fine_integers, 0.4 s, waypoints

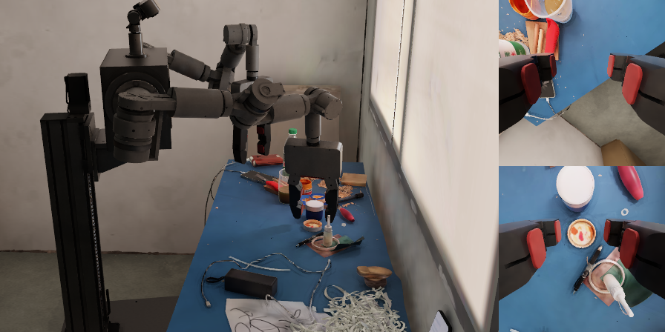R 552 -6 50, 11 24 -96, 90 -43 0, 93. L 385 286 170, 0 0 -100, -81 -59 0, 106. Camera 76 -1767 884, 13 93 -34, 99 -14 0
55249,-648,4975,-25193,-15900,-3385,9316,38474,28553,17020,27965,-14281,-65,10600

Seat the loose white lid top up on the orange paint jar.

54860,-148,2338,-25189,-15889,-3326,9236,38474,28554,17015,27966,-14279,-65,10574
